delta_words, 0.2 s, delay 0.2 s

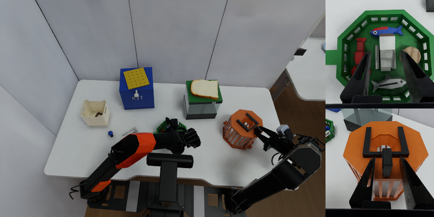R 438 782 397, -55 26 79, 82 0 57, 35. L 52 879 433, -6 71 70, 100 0 7, 44. Camera 933, 0 84 55, 100 0 0

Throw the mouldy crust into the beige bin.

R open 1 L down 4 away 1 tipaway 0 close 44
